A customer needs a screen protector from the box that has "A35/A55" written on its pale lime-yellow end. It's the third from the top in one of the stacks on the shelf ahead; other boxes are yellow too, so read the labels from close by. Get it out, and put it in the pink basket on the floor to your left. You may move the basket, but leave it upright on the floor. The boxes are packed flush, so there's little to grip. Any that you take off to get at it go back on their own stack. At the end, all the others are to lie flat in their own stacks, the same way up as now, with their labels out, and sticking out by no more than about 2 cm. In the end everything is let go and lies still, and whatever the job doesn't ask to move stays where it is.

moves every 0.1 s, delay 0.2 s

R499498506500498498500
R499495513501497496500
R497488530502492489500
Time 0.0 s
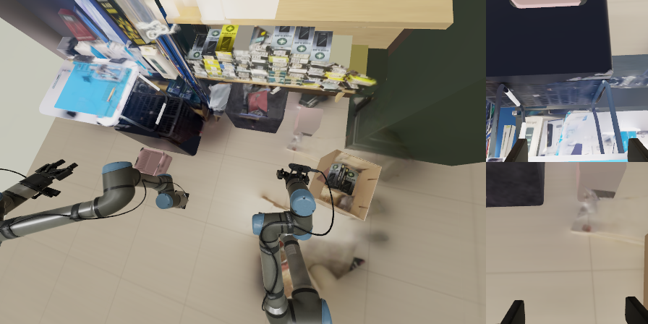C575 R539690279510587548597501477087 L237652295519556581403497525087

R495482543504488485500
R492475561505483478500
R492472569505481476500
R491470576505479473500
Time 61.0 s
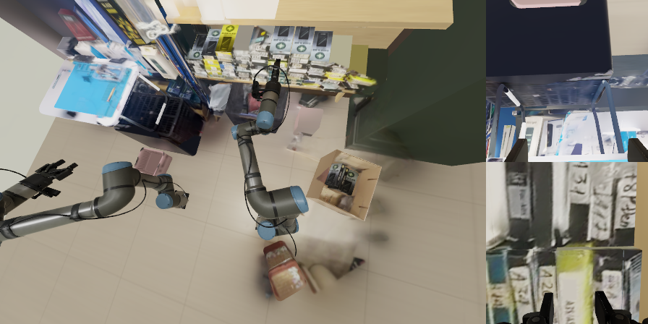C575 R525641405523500597500400500040 L237652295519556581403497525087

hold
R501500501
R501500503
R501500504
R501500504
R501500503
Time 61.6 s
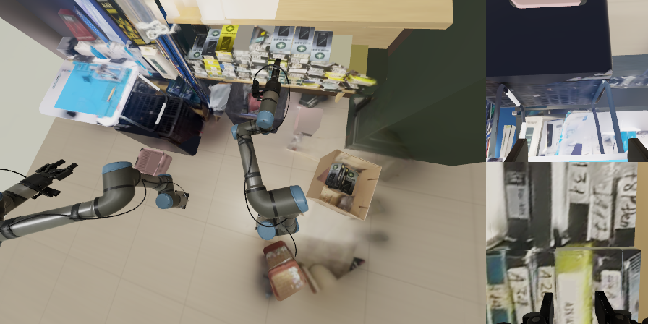C575 R525641406523500597500400500040 L237652295519556581403497525087

R501500503
R501501502
R501501502
R501501502
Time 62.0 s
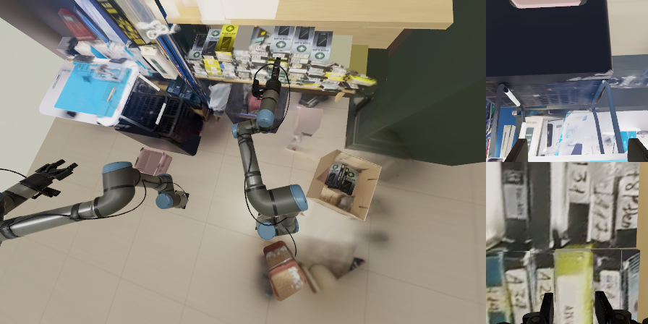C575 R525641407523500597500400500040 L237652295519556581403497525087

R501500503
R501500503
R501500503
R501500503
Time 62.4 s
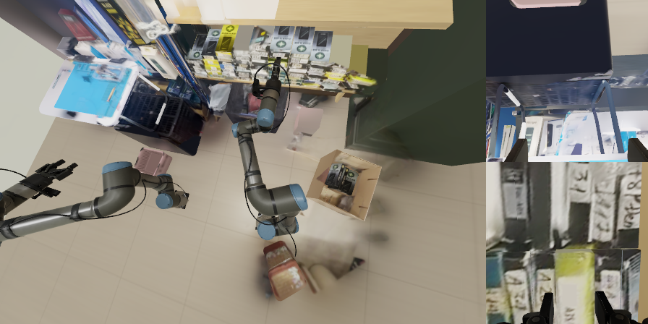C575 R525641408523500597500400500040 L237652295519556581403497525087

R501500503
R501501503
R501501502
hold
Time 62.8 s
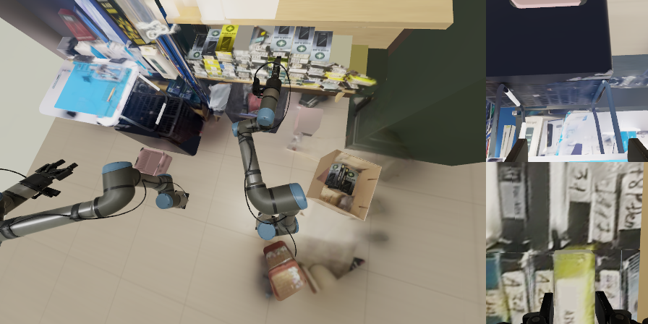C575 R526641409523500597500400500040 L237652295519556581403497525087

hold
hold
hold
R500500500500500500460
R500499500500500500460
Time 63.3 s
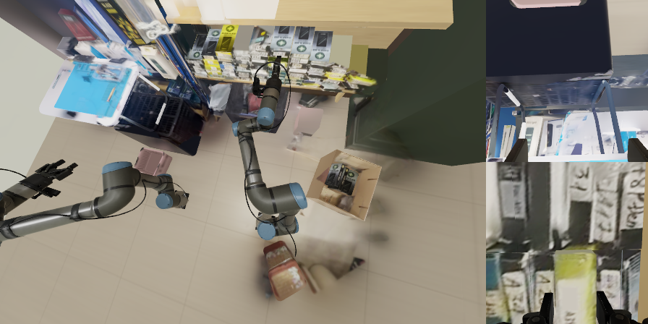C575 R526641409523500597500400500040 L237652295519556581403497525087

R500499500500500500462
R500499499500500500469
R499499499500500500469
R499499499500500500469
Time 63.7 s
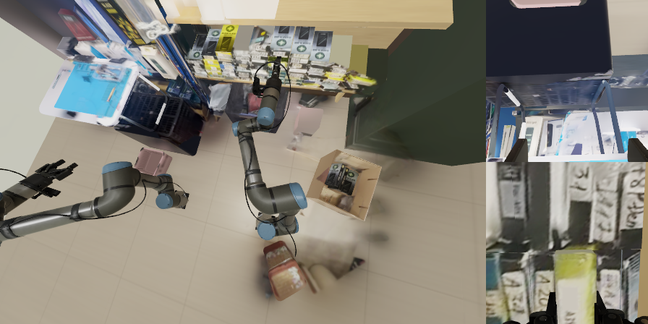C575 R526641409523500597499400500031 L237652295519556581403497525087

R499496495
R498494490
R496492480499500501490
R494491472498500501490
R491490460496500502490
R488490453496500501490
R487489448494500502490
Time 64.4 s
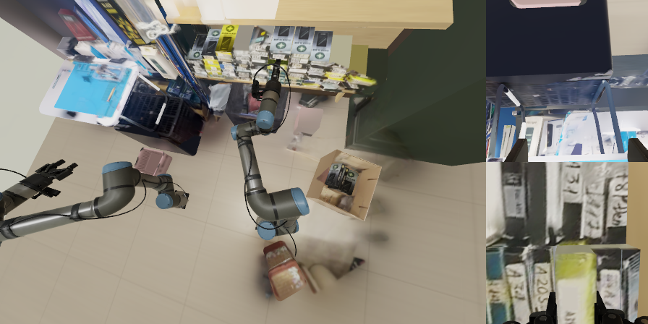C575 R524640402523502597500400502031 L237652295519556581403497525087

R487488448493500502490
R489486451492500502490
R489486454493500502490
R492487465494500502490
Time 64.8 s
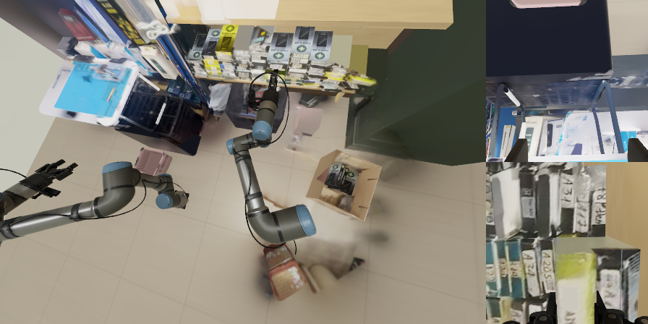C575 R520636384523511597502401511031 L237652295519556581403497525087

R493490473495500502490
R497496484496500501490
R498501489497500501490
R499513495
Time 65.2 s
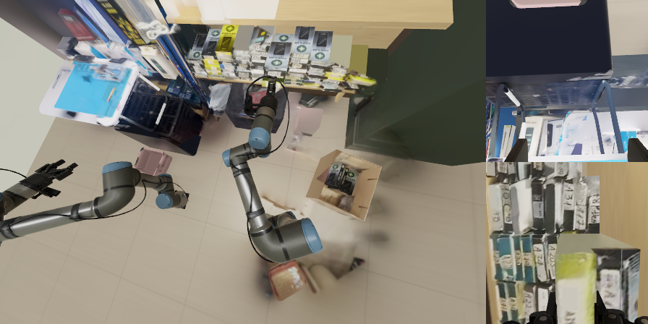C575 R517633372523519596504402519031 L237652295519556581403497525087

R499521497
R499523498499500501490
R500519498497501501490
R499510496491500502490
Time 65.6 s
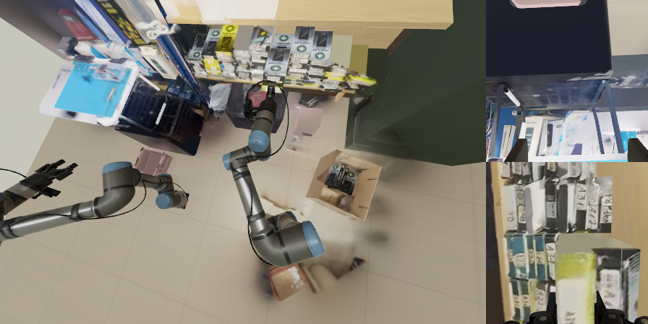C575 R517638370522522595505402521031 L237652295519556581403497525087

R499505494487500503490
R496495484487500504490
R495492475490500503490
R491487463495500501490
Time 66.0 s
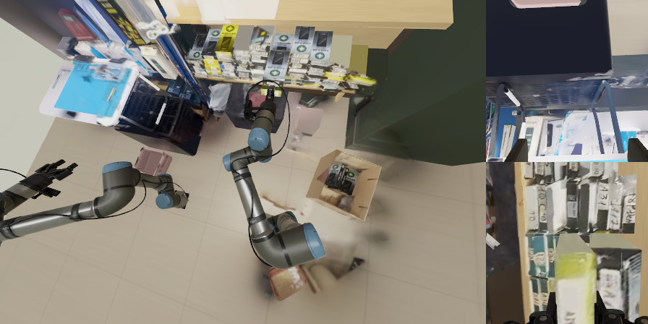C575 R516642369522533592507406533031 L237652295519556581403497525087

R490485458
R490485458
R492487464
R494491475
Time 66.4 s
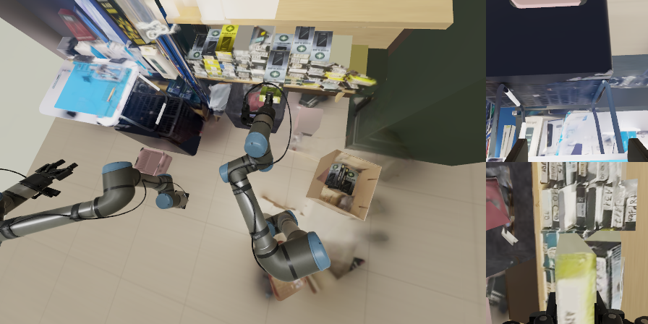C575 R513638356522540589509408539031 L237652295519556581403497525087

R496494484
R498498493
R500498497
hold
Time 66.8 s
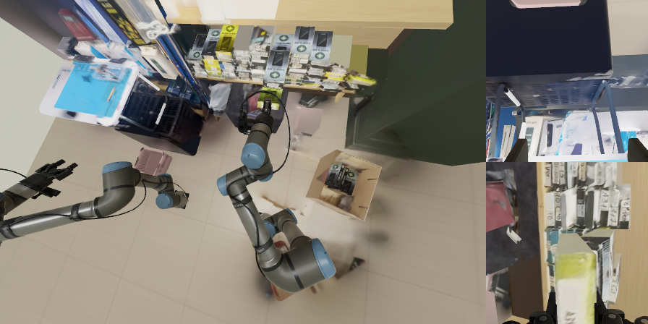C575 R511635348522540589509408539031 L237652295519556581403497525087

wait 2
R501499505
R503499511
R506500526
R509501537
R511501545
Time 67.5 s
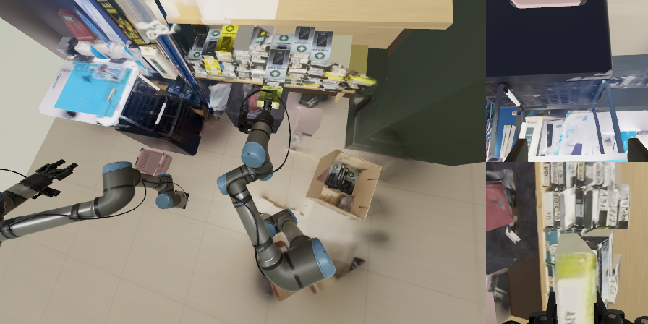C575 R512635350522540589509408539031 L237652295519556581403497525087

R511502546
R509501540
R507501533
R503503515
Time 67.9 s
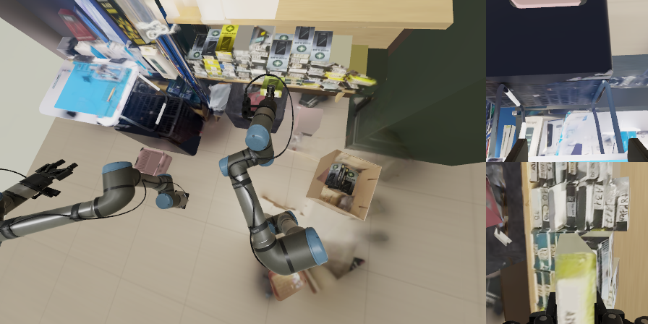C575 R515636365522540589509408539031 L237652295519556581403497525087

R501507504
R496510483503500500490
R493511470505500500490
R490510459508500499490
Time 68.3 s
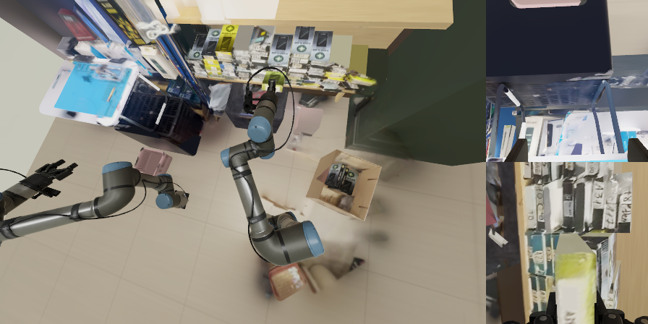C575 R517637370522539589509408538031 L237652295519556581403497525087

R490507460509500498490
R491501467511500497490
R494496474511500497490
R497490486511500497490
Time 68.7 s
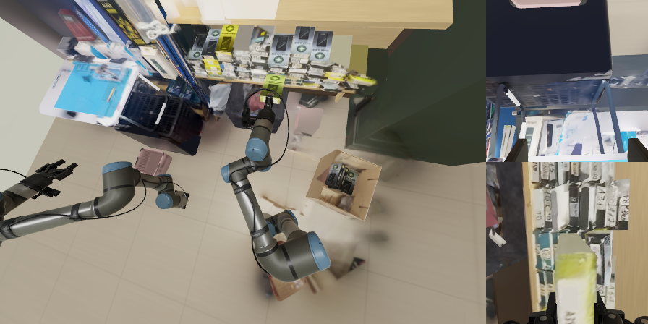C575 R514640357522530593507405529031 L237652295519556581403497525087

R498487493510500498490
R500487504510500498490
R501492509508500498490
R504498520507500498490
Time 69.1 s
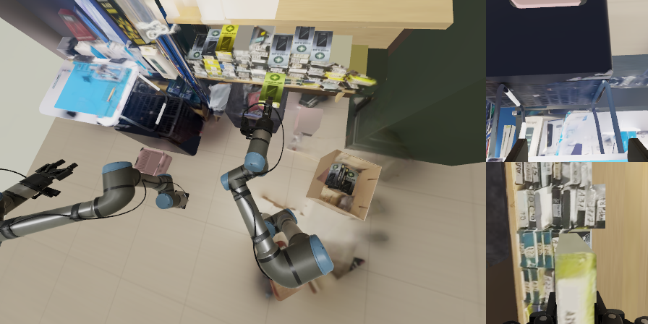C575 R512636352523516596504401516031 L237652295519556581403497525087

R506503526506500498490
R508505533505500499490
R508505533503500499490
R507504530502500500490
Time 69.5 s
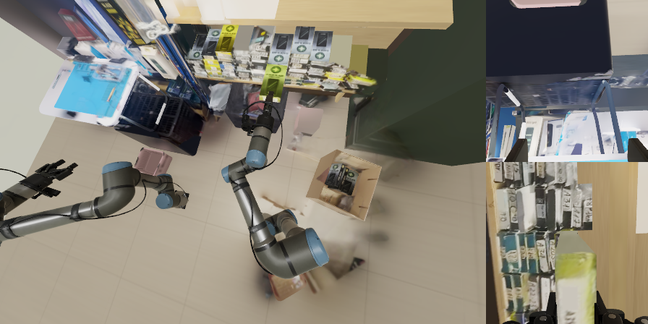C575 R514635359523507597502400507031 L237652295519556581403497525087

R506504526502500499490
R503503516
R501502507
hold
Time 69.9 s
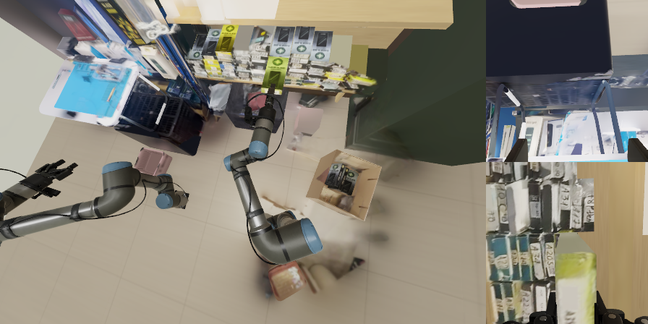C575 R516637369523504597501400504031 L237652295519556581403497525087

hold
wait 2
R497500494 L506501502499499500500
R494500487 L513502505497498500500
R485502469500499502490 L530504511493496500500
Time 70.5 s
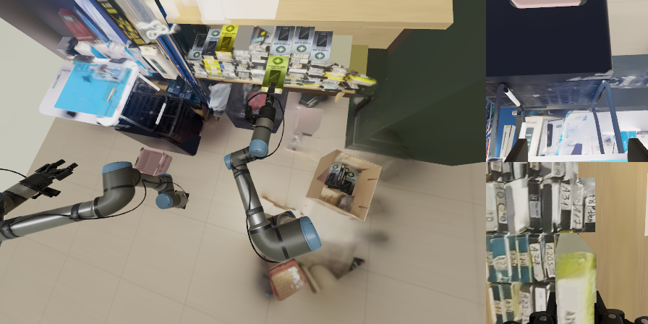C575 R517637370523504597501400504031 L237652295519556581403497525087

R478504456500499503490 L543505516490494500500
R462513445498496510490 L561507522487491500500
R453520443496493515490 L570508525485490500500
R443532450494489524490 L577509526484489500500
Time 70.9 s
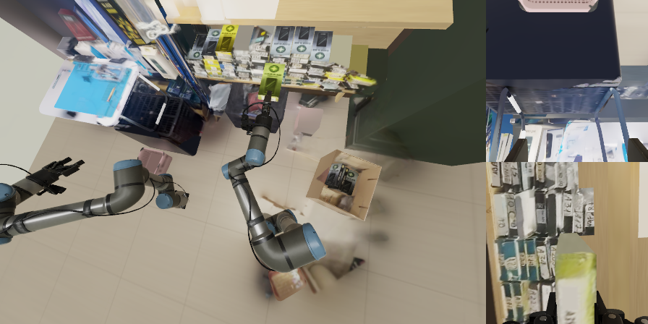C575 R510639358522505597504400504031 L248653299514563576402499519087

R441537458494487528490 L577508526484489500500
R438543468493485532490 L578508524485489500500
R439544470493485532490 L578508522485489499500
R439544471492485532490 L577508519486489499500
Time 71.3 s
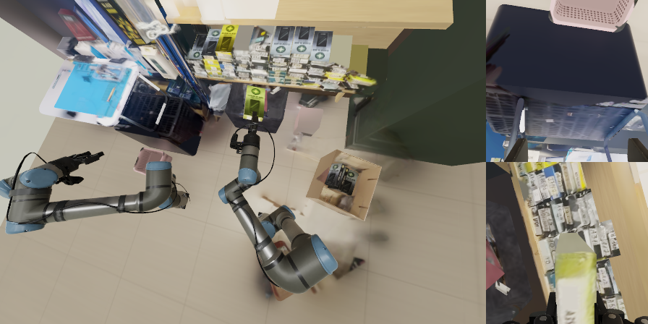C575 R490650341506515599531406513031 L275656309505577564400502506087

R461528481495491521490 L551504512491492499500
R461527482495490521490 L548504510492493499500
R478515490498495512490 L529502506495495499500
R460529481495490520490 L553505510492493499495
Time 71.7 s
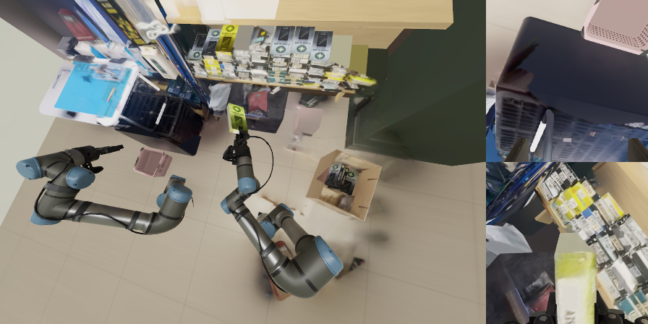C575 R472663332484521596558423527031 L299658315499586551400503493087

R456530479495489523490 L559505510490490498495
R439544471492485532490 L582507513487488497493
R439543472492485532490 L580506511488487497500
R439544471492485532490 L580505508489487497495
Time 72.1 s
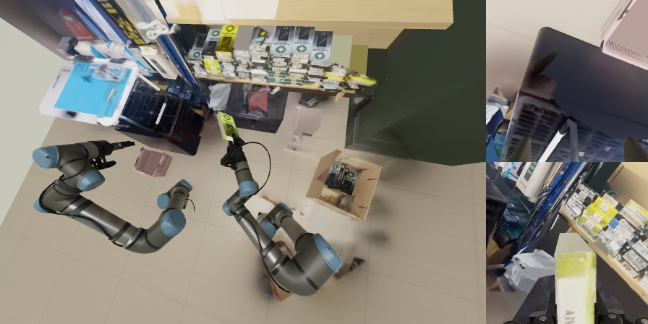C575 R457673325466520592572442539031 L318660318496591541402503483082

R439544471492485532490 L581505506490487497500
R444540473493486529490 L582505504490487496493
R449536476494488527490 L582505503490487496500
R465525484496491519490 L582504501490487496493
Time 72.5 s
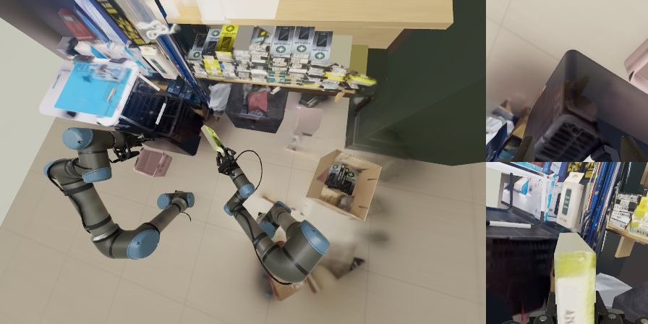C575 R436689315444510582579478557031 L347662321494596527406504466077

R476518489497494512490 L581504500490487496500
R491508496498497505490 L582505500491486496493
R495504498 L582505501491486496500
L578510501491487497493
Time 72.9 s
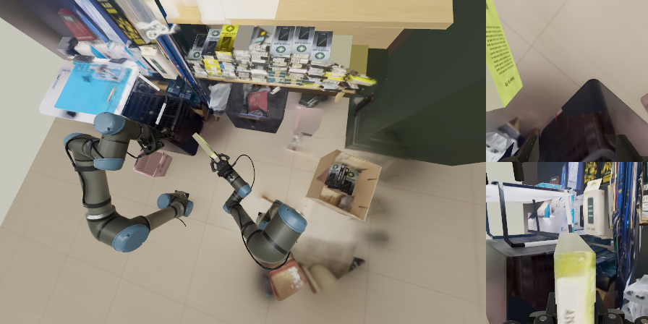C575 R423697309434500575575499566031 L377663321496599514413503451070

L572514500492488497500
L554525500494491497500
L539531500496494498500
L521538500497497499500
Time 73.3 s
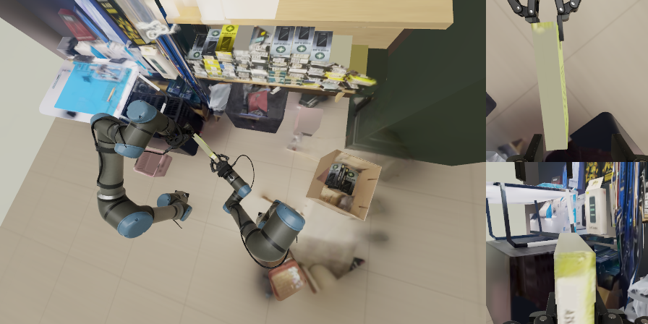C575 R423698309434500575575500566031 L404667321498600503422501437063

L514541500498498499500
L506544500
L503542500
L500533499
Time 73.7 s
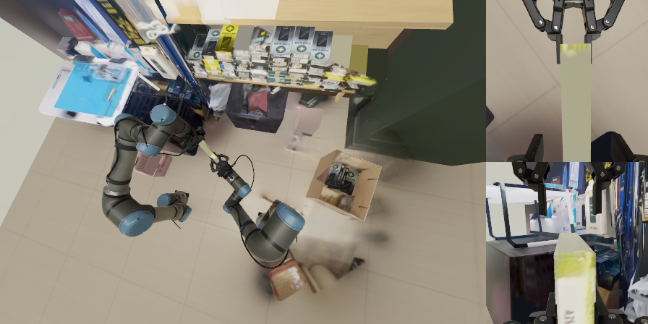C575 R423698309434500575575500566031 L412681321500600500425500434063

L500524499
L500511499
L500505500
hold
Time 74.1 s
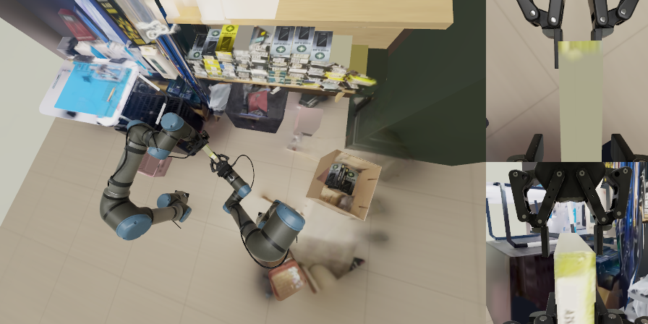C575 R423698309434500575575500566031 L412692321500600500425500434063

hold
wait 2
L500500499500500500460
L499500498500500500460
L499501498500500500460
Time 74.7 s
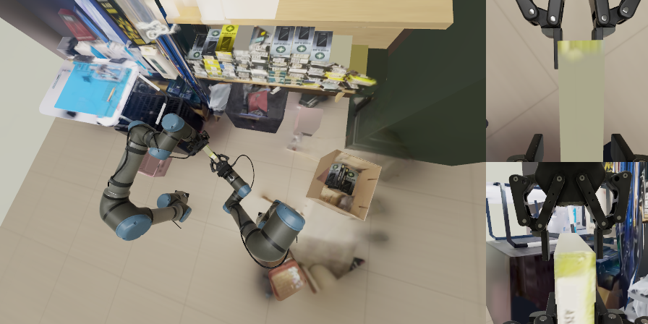C575 R423698309434500575575500566031 L412693321500600500425500434063

L499501499500500500460
L500501500500500500468
L500501500500500500471
R501500499500500500529 L500501500500500500472
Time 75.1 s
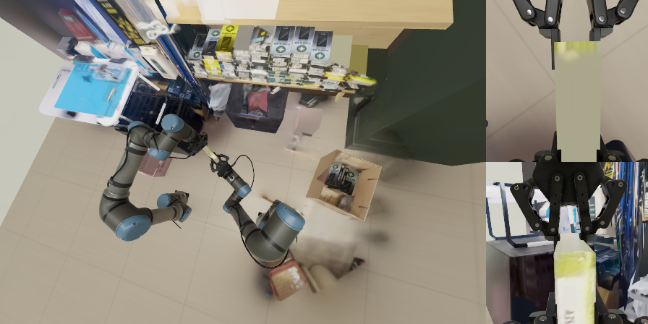C575 R423698309434500575575500566031 L412693321500600500425500434028

R501500499500500500529 L499501500500500500472
R501500499500500500529 L499501501
R501501499500500500521
R504501496500500500513 L496496505
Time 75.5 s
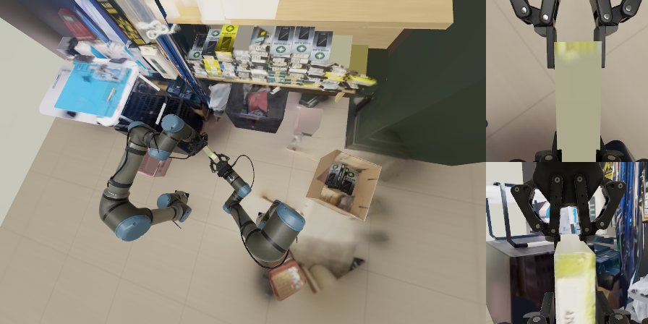C575 R423698309434500575575500566045 L412693321500600500425500434027

R507500492 L492492509
R516500482500500500514 L476484511
R522500475500500500510 L463479510
R527500470500500499519 L445482489
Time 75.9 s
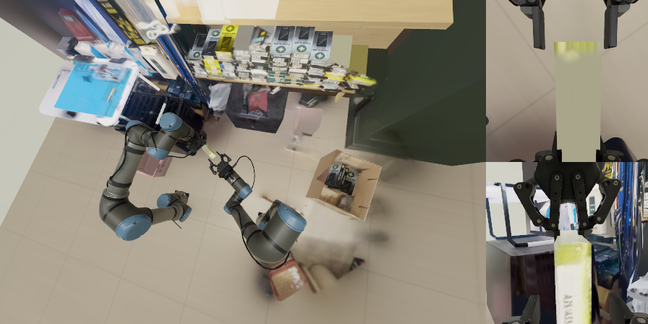C575 R425698307434500575575500566064 L410692323500600500425500434027

R527499470500500500510 L438489469
R521500477500500500513 L432498454
R514501484 L432498455
R506500493 L429501459
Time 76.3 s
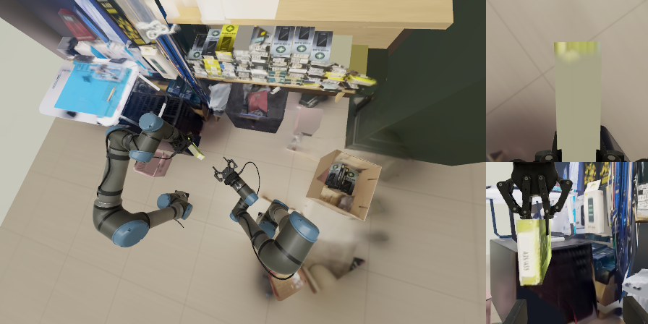C575 R434698297434500575575500566084 L391686317500600500425500434027

R502501497 L427504463
L423508472500502500490
L422510477
L420513487500503501490
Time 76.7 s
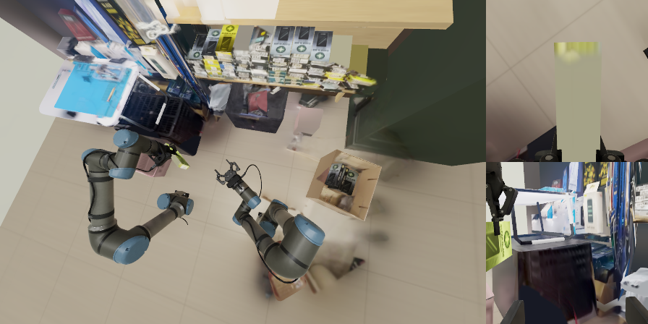C575 R436698294434500575575500566088 L365687303500600500425500434027

L420515492500503501490
L420518501499504500490
L421520506499504500490
L422522511500504500490
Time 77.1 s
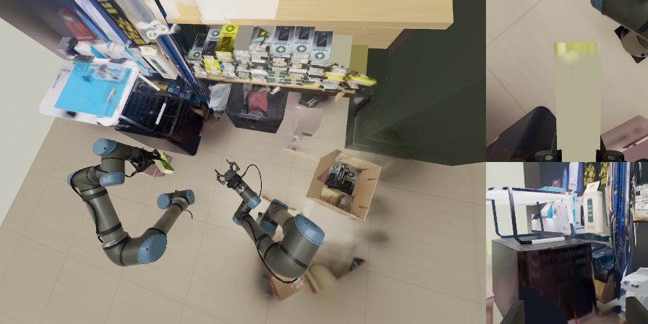C575 R436698294434500575575500566088 L336692299500600500422500437027

L423522513500504500490
L423522514500504500490
L422522515500504500490
L422523515500504500490
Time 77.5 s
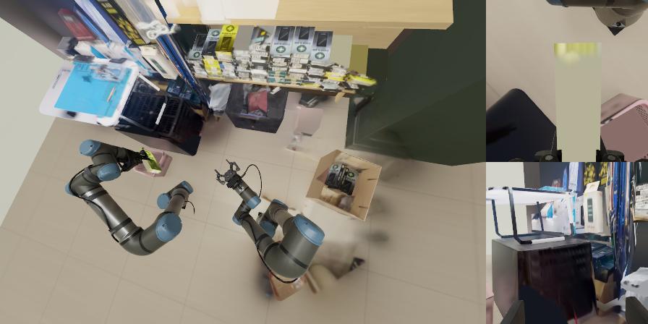C575 R436698294434500575575500566088 L308699303500600500419500441027

L422523515500504499490
L427528516500503499490
L431533517500503500490
L446538516
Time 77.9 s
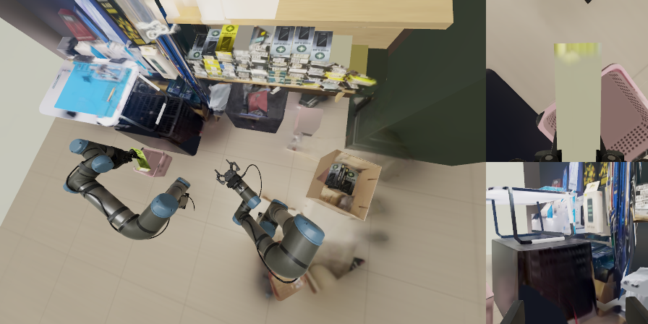C575 R436698294434500575575500566088 L280707308500600500416500445027

L457540515499502500490
L470542514
L474544514
L484535510
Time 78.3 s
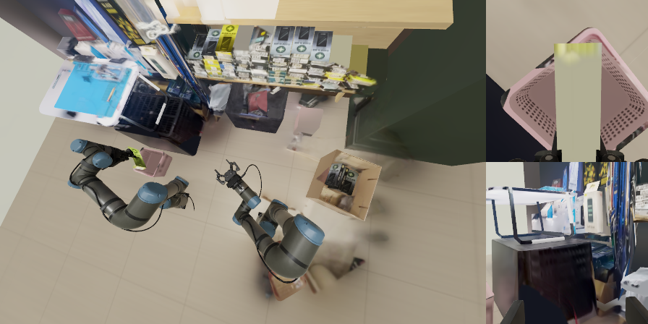C575 R436698294434500575575500566088 L261720314500600500415500447027

L490526507
L496511503
L498506501
hold
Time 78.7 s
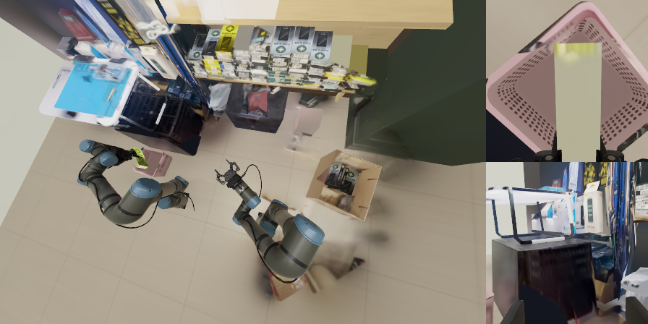C575 R436698294434500575575500566088 L255732318500600500415500447027

hold
L501506497500501500490
L502512495500502500490
L504526490500504500490
L505536487500506500490
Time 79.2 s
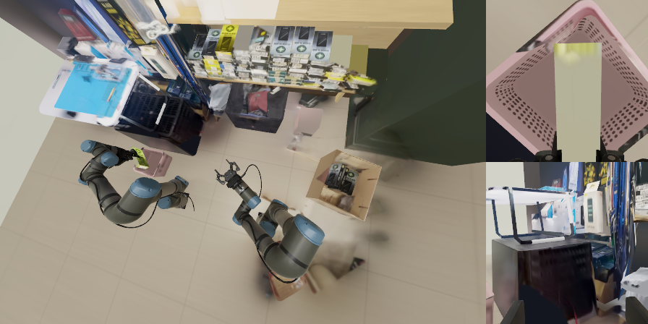C575 R436698294434500575575500566088 L255734317500600500415500448027

L505549488500505500490
L503553492500503500490
L501554497
L500552499
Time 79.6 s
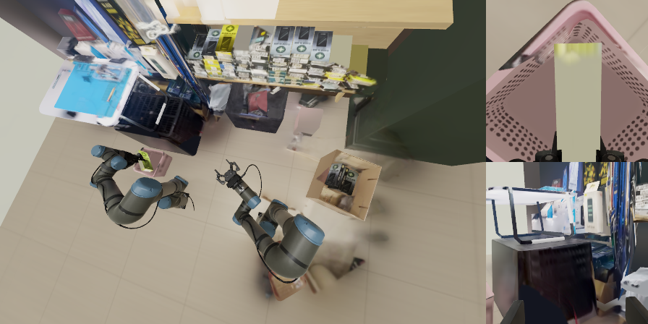C575 R436698294434500575575500566088 L257747314500600500412500453027

L500539500
L500527500
L500511500
L500506500
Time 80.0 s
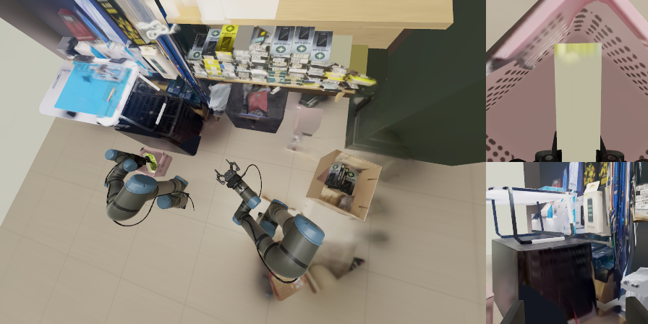C575 R436698294434500575575500566088 L257764313500600500411500453027

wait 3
L501502500
L501503500
L500504500
L500503500
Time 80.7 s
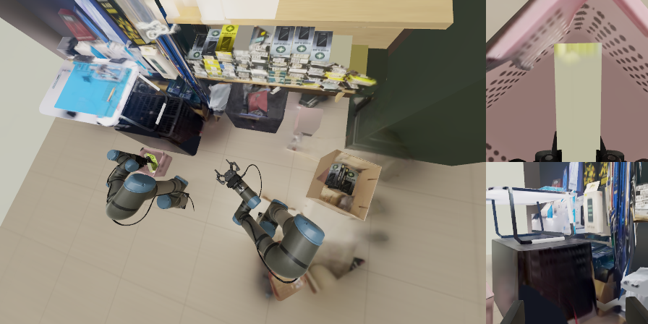C575 R436698294434500575575500566088 L257766313500600500411500453027

L500503500
L500503500
L500503500
L500503500
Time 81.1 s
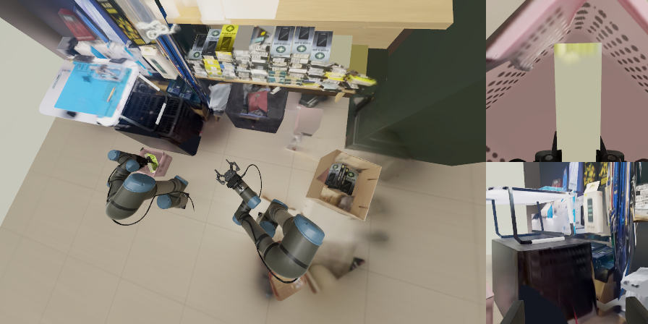C575 R436698294434500575575500566088 L257767313500600500411500453027

L500503500
L500503500
L500503500
L500503500
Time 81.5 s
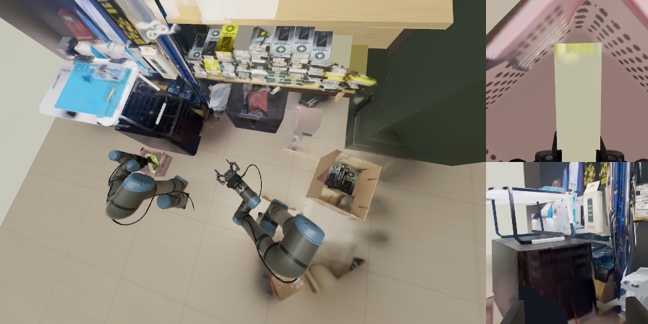C575 R436698294434500575575500566088 L257768313500600500411500453027

L500503500
L500500500
L500500500
L500499500
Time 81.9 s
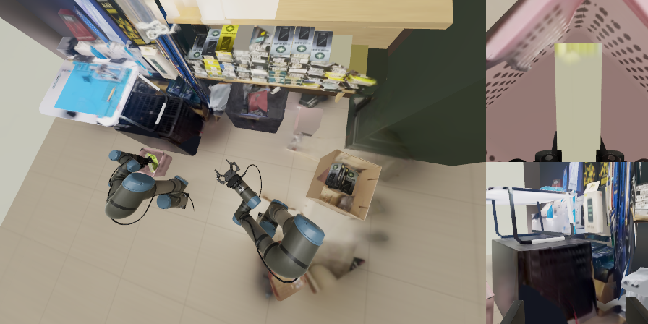C575 R436698294434500575575500566088 L256769313500600500411500453027

L500499499
L500498499
L500498499
hold
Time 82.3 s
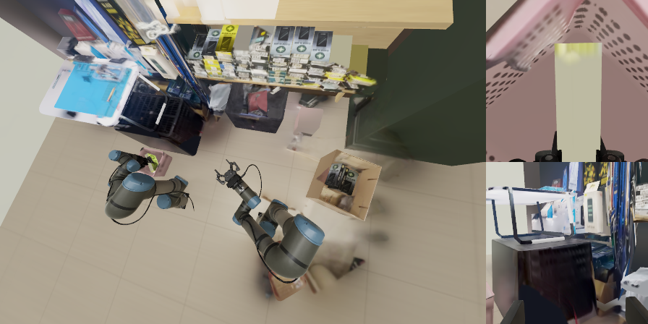C575 R436698294434500575575500566088 L256769313500600500411500453027

L500498500500500501527
L500498500500500501527
L500498500500500501527
L500499500500500500521
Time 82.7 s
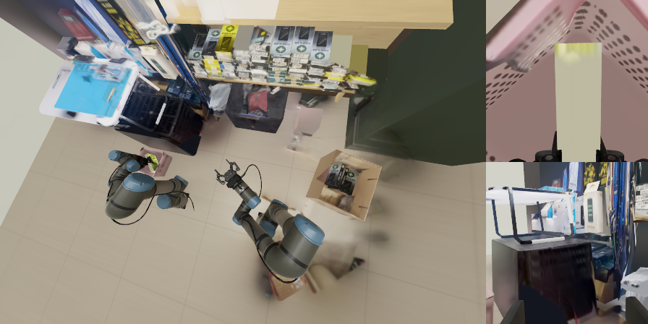C575 R436698294434500575575500566088 L257768313500600500411500453030

L500494500500500500511
L500488500
L500474500500500500511
L500463500500500500508
